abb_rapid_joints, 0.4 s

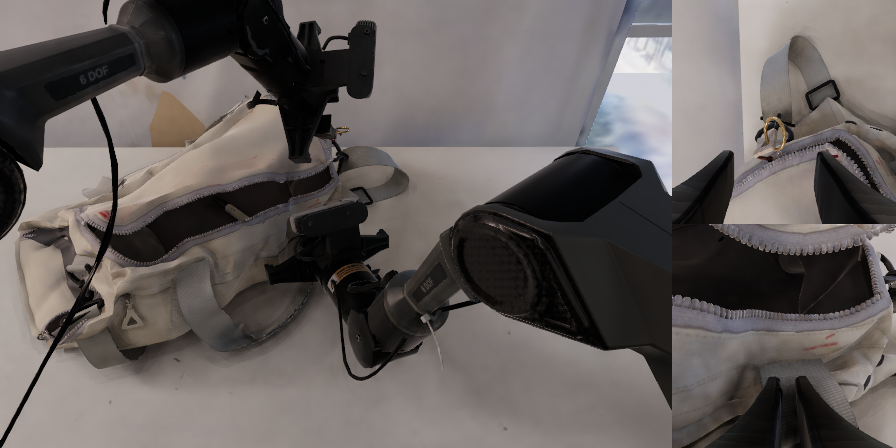R joints 40 139 -68 17 -58 -6, 477 18 47, 90 41 -16, 42 -91 0, 8. L joints -32 130 -124 1 45 70, 533 -7 193, 60 -31 -74, -76 6 -65, 44. Camera -6 -36 471, 76 3 -65, 3 -100 -1
T_ROB_R: MoveAbsJ [40.2,139.0,-68.0,16.9,-58.2,-6.5], vmax, fine, tool0;
T_ROB_R: g_MoveTo 8.2;
T_ROB_L: MoveAbsJ [-31.6,129.5,-123.8,0.7,45.2,69.7], vmax, fine, tool0;
T_ROB_L: g_MoveTo 43.6;

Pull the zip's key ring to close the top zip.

T_ROB_R: MoveAbsJ [40.2,139.3,-67.6,17.0,-57.5,-6.6], vmax, fine, tool0;
T_ROB_R: g_MoveTo 7.6;
T_ROB_L: MoveAbsJ [-31.6,137.7,-133.7,0.8,46.9,69.7], vmax, fine, tool0;
T_ROB_L: g_MoveTo 43.8;
